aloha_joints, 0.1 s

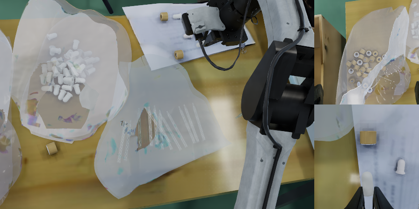R joints -8 142 134 -78 -14 -113, 496 -282 71, 10 23 -97, 96 24 16, 12. L joints 13 77 99 -83 7 11, 279 291 314, 50 0 -87, -1 -100 0, 98. Camera 9 -5 707, 44 -20 -88, -9 -98 18
[0.224, 1.343, 1.733, -1.454, 0.114, 0.197, 1.00, -0.143, 2.477, 2.341, -1.366, -0.246, -1.974, 0.12]

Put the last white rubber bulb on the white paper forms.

[0.224, 1.343, 1.733, -1.454, 0.114, 0.197, 1.00, -0.145, 2.569, 2.443, -1.415, -0.277, -1.982, 0.05]
